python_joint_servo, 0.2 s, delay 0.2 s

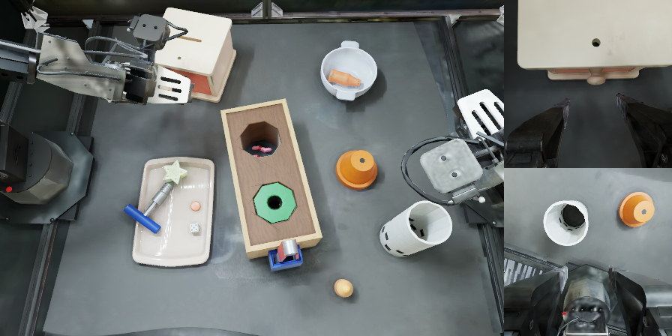R joints 20 -30 28 0 90 0, -73 -280 221, 0 1 -100, 93 37 1, 45. L joints 12 -9 45 45 47 -95, 168 197 87, 55 -14 -82, -23 -97 0, 49. Camera -249 1 696, 37 4 -93, 2 -100 -4
right.servo_j([0.358, -0.518, 0.497, 0.000, 1.564, -0.003])
right.gripper.move(0.045)
left.servo_j([0.208, -0.156, 0.792, 0.786, 0.817, -1.654])
left.gripper.move(0.049)

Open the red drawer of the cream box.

right.gripper.move(0.044)
left.servo_j([0.289, -0.028, 0.782, 0.888, 0.692, -1.716])
left.gripper.move(0.050)
